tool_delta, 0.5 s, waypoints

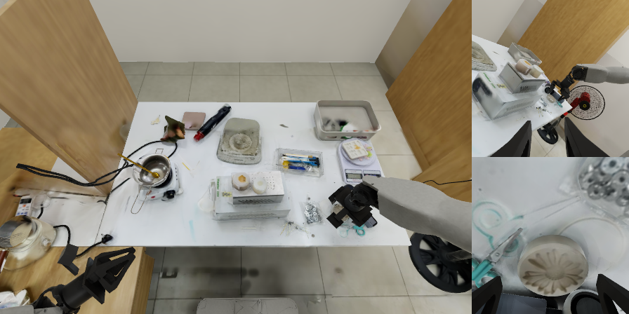R 395 821 286, 6 100 4, -61 0 80, 85. L -256 606 101, 80 -7 60, 43 -64 -64, 29. Base. Head 0 58. Camera 856, 0 85 53, 100 0 0

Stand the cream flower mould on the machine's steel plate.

R500500512500500500501 L500500500500500500501 B500500500
